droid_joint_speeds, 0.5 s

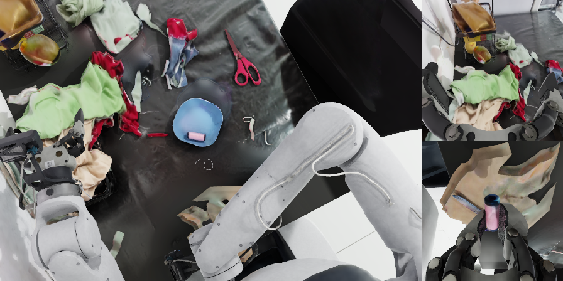R joints 1 -92 -26 -107 -6 24 69, 181 61 62, 1 0 -100, 100 -1 1, 16. L joints 71 -82 -92 -118 74 -5 -52, 557 238 320, 95 -16 -26, -16 -99 1, 121. Camera 302 11 1107, 9 -5 -99, -45 -89 0

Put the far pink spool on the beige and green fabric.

[-0.06, -0.06, -0.11, 0.07, 0.01, 0.05, -0.12, 1.00, 0.00, 0.00, 0.00, 0.00, 0.00, 0.00, 0.00, 0.00]
